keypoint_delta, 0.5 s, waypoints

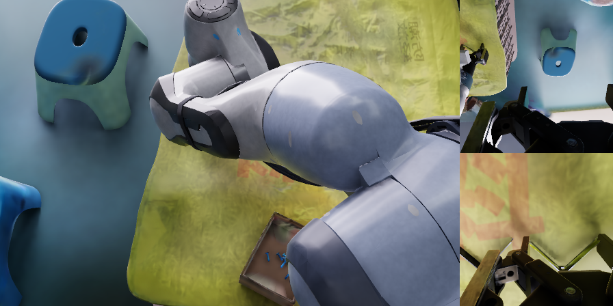R -15 945 507, 2 100 1, -100 2 8, 78. L -337 556 304, 4 88 48, -100 1 8, 88. Camera 950, 0 90 43, 100 0 0

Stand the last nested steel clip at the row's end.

R498501504479502497508497496
